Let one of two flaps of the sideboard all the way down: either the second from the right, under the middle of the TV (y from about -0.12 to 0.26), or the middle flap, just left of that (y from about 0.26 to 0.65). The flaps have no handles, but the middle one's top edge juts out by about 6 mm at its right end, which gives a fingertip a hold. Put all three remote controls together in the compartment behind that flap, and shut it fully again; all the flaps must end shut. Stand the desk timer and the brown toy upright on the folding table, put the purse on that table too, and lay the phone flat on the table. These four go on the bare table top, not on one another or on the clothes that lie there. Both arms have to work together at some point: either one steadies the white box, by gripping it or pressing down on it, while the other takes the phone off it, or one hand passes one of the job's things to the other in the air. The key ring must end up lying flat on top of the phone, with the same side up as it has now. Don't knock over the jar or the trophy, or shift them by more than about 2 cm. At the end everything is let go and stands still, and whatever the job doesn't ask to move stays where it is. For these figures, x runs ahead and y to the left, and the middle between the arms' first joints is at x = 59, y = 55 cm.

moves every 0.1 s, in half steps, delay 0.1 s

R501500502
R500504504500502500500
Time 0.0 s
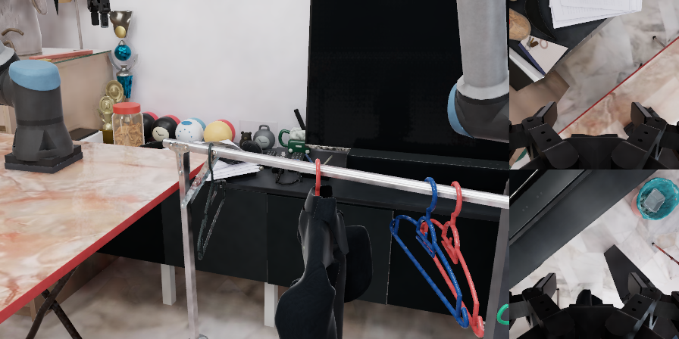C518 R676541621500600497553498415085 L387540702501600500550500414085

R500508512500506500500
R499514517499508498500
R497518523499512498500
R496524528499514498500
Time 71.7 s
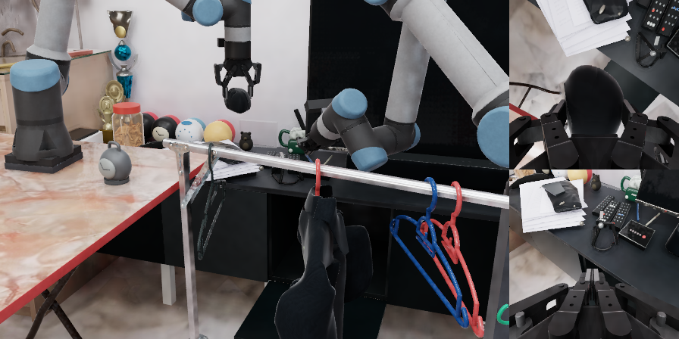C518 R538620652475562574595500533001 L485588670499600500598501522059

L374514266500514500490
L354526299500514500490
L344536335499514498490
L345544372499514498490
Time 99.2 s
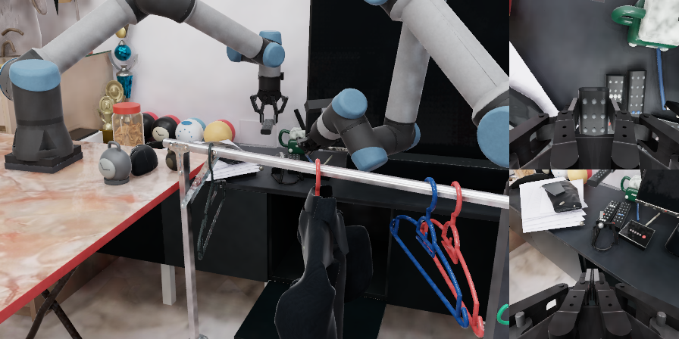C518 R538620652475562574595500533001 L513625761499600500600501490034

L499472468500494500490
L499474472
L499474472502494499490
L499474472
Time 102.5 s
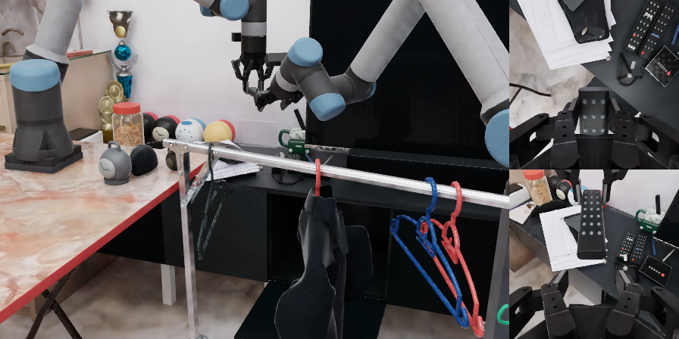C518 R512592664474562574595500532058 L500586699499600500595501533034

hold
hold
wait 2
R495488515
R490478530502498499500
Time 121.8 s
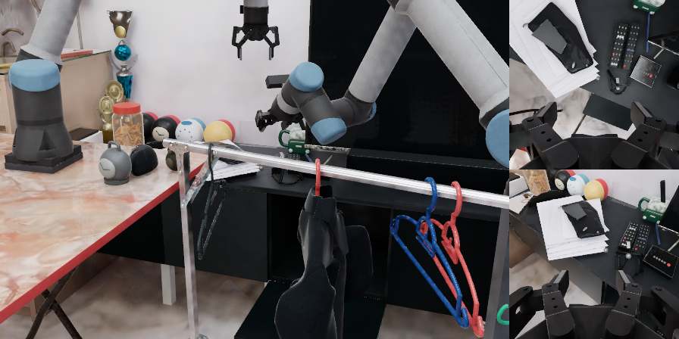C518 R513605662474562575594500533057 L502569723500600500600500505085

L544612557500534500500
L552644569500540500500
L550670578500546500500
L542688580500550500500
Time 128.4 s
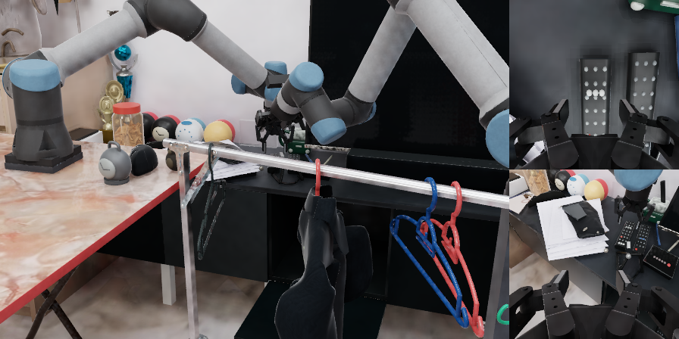C518 R513605662474561575594500533057 L518652752500600500599500490059

L497532499
L497526499
L497526499
L497526499
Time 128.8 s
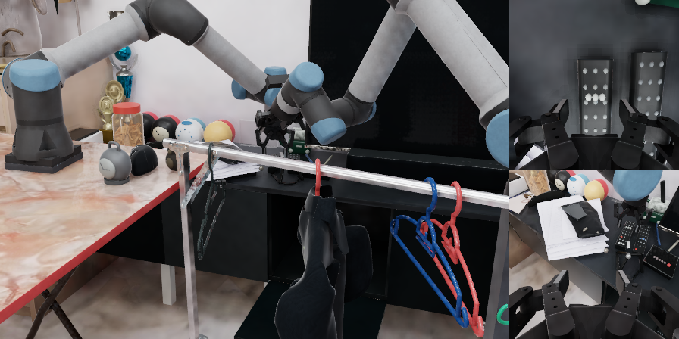C518 R513605662474561575594500533057 L519656752500600500599500490059

L497520499
L497514499
L497512499
L497510499500498500460
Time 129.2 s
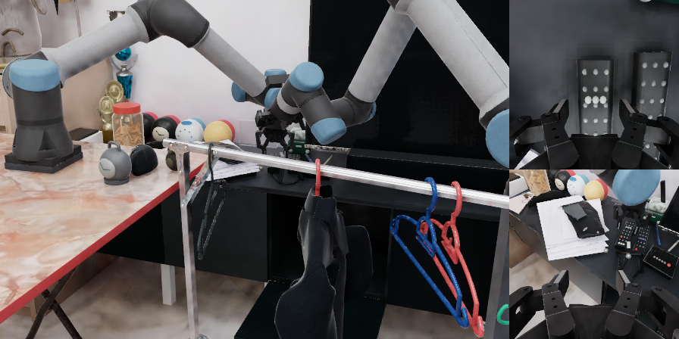C518 R513605662474561575594500533057 L518657752500600500599500490059

L497506499500498500460
L500504500500498500460
L497504499500500500460
L497500499500500500461
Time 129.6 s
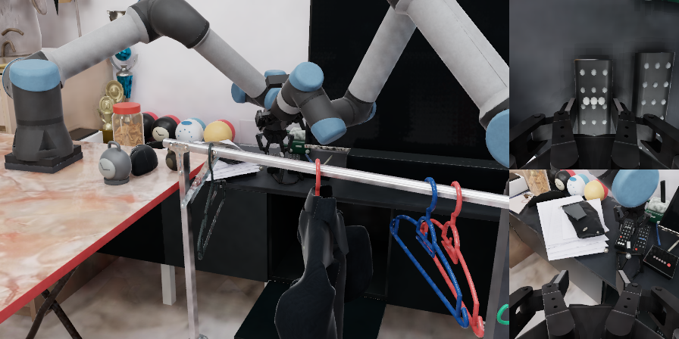C518 R513605662474561575594500533057 L518658752500600500600500491039

L499500498500500500461
L500500500500500500461
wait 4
L499468498
L499436498
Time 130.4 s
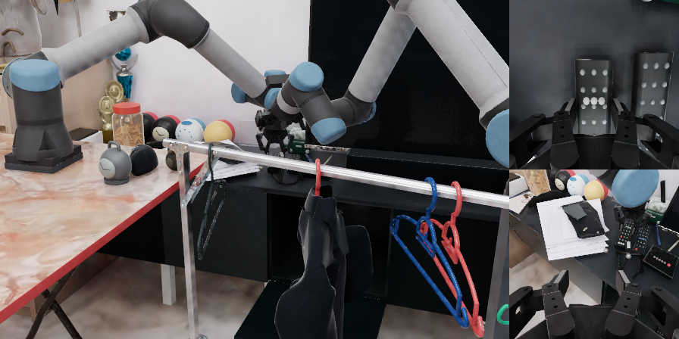C518 R513605662474561575594500533057 L519657752500600501600500490039

L500402500
L501392502498500501490
L499384494
L497384488
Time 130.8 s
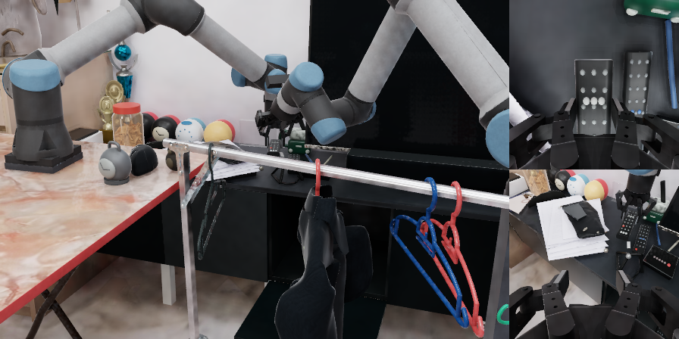C518 R513605662474561575594500533057 L518639751499600500600501490039

L494388471
L491394459
L488402449
L489408451
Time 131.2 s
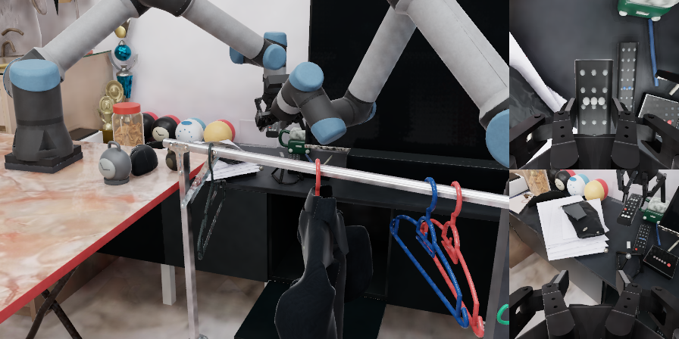C518 R513605662474561575594500533057 L517621745500600500600500490039

L493440469
L496470486
L499492498
L500494500
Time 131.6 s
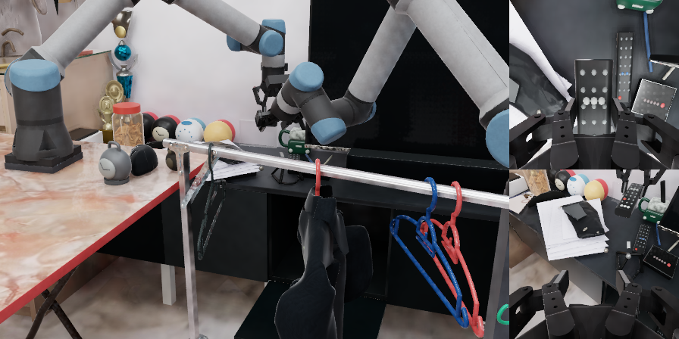C518 R513605662474561575594500533057 L515615741499600500600500490039

L502492499
L502492499
L500494500
hold
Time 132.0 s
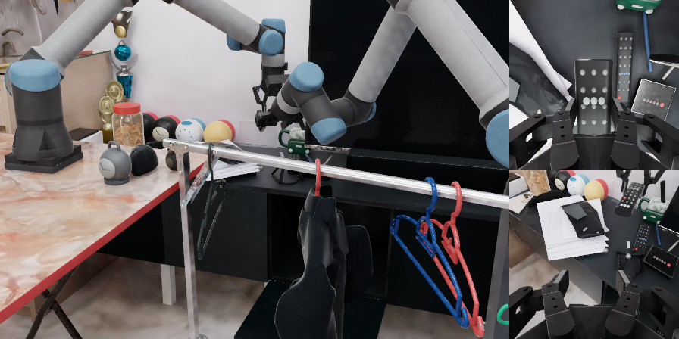C518 R513605662474561575594500533057 L516614741500600500600500490039

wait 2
L500494488500498500490
L498484459500490500490
L493468415500480500490
L484454378500470500490
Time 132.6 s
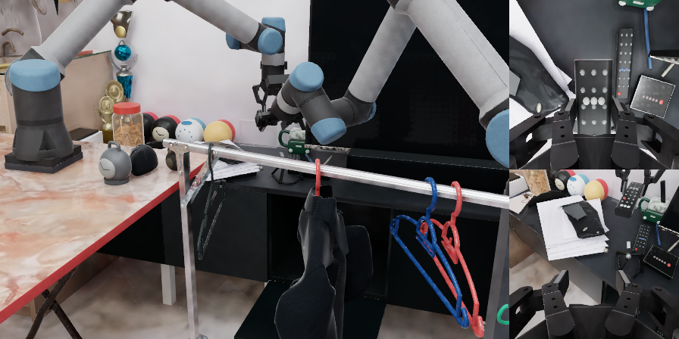C518 R513605662474561575594500533057 L515612734500600500600500496039

L473448355500464500490
L461450348502462499490
L452456351502462499490
L449464370502466499490
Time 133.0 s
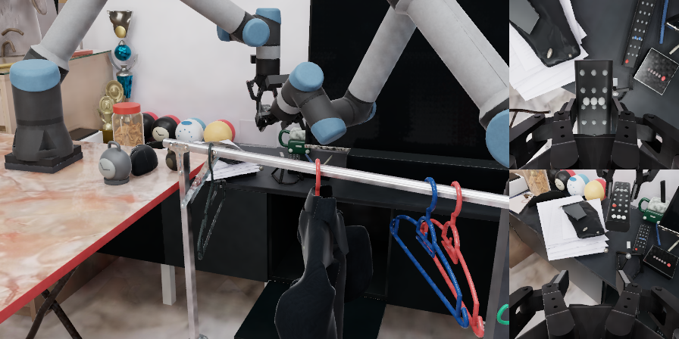C518 R513605662474561575594500533057 L508603707500600500598500519039

L452474398500472500490
L468484435500482500490
L485494472500492500490
L498500492
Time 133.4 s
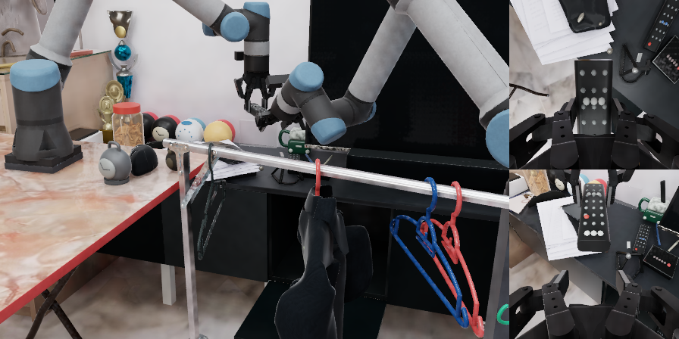C518 R513605662474561575594500533057 L501599693499600500595501532039

hold
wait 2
R496494509
R493490519
R490486525
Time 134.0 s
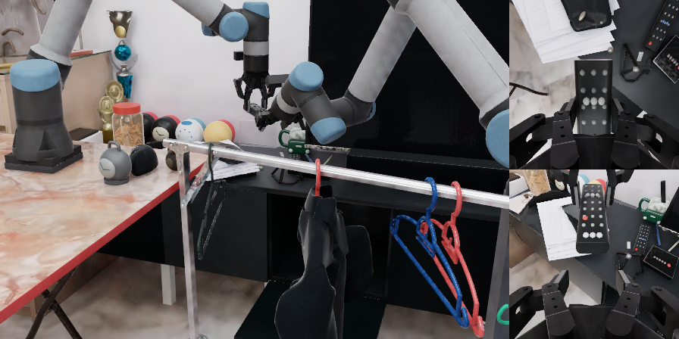C518 R512605663474562574594500533057 L501599693500600500595500532039

R492486526
R495488522
R496488521
R496490521
